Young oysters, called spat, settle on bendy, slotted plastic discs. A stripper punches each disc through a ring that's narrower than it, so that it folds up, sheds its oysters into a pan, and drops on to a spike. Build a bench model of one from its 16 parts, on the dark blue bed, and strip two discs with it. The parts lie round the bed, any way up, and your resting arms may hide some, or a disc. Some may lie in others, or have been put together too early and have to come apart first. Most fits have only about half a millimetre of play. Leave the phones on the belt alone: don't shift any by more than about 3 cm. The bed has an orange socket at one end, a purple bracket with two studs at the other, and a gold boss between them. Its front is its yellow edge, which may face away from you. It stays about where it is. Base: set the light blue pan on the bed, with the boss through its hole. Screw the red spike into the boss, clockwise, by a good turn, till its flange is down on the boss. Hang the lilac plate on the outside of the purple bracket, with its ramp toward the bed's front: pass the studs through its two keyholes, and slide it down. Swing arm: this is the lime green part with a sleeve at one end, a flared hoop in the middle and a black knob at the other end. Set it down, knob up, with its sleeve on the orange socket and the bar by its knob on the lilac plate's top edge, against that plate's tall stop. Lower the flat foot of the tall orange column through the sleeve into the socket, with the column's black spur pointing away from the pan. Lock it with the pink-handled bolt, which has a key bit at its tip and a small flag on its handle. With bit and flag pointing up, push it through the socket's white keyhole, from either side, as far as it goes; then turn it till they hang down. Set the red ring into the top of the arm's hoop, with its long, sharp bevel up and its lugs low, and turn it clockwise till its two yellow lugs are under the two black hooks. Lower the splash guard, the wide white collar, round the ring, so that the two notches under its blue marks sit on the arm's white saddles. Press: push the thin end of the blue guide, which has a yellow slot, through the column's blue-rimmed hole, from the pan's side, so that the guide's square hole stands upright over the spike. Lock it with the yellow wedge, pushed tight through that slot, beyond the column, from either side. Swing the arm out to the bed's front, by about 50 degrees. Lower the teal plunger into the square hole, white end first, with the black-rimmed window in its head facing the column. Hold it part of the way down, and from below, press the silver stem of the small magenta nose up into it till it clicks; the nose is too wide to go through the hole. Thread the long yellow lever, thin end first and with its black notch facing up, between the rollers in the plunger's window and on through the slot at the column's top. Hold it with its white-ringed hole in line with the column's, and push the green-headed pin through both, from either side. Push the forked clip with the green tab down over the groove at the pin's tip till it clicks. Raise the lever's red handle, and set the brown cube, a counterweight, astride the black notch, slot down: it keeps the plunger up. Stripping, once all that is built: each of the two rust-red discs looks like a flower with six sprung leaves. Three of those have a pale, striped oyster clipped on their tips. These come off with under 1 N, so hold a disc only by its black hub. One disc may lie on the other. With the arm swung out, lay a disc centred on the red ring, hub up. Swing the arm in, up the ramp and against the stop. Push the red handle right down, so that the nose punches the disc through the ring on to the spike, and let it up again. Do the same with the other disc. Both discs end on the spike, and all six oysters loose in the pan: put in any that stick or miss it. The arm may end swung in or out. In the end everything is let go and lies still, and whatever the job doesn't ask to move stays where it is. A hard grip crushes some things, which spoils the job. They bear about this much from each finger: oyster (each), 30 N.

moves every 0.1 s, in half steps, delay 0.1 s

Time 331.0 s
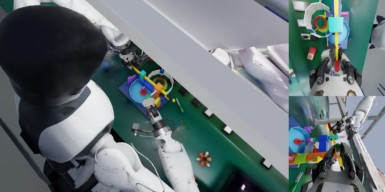C569 R502713326455491589509401495016e537665212 L489724370530590468428499431008e405623402

hold
hold
hold
R506500505
R510500510
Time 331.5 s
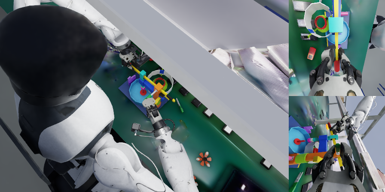C569 R503713327456491589509401495016e538665212 L489724370530590468428499431008e405623402

R512502511
R506502505
R506500505e497510494
R509500508e497510494
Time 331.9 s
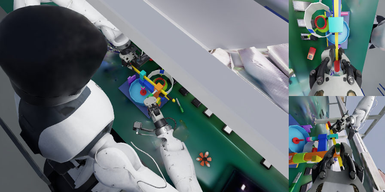C569 R504713328455491589509401495016e539665214 L489724370530590468428499431008e405623402

R509500508
R509500508
R506500505
hold
